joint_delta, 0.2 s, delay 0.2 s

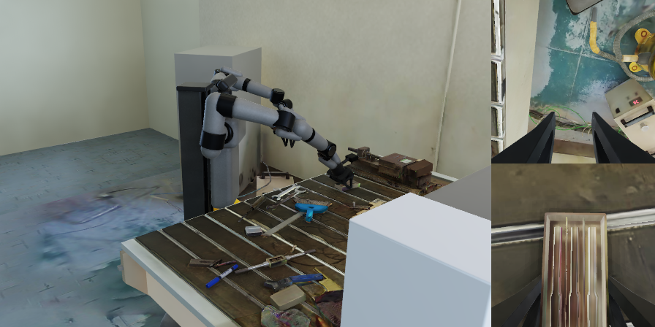R joints -81 -10 -102 -55 112 21 10, 546 159 17, 41 39 -83, 68 -73 -1, 51. L joints -118 100 -114 -122 -4 -14 -74, 268 306 141, 0 -1 -100, -89 45 -1, 31. Torso joints 493. Base. Camera 494 -1821 822, -19 92 -34, 98 20 0

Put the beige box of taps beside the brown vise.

R498483481521513492492460 L500500500500500500500501
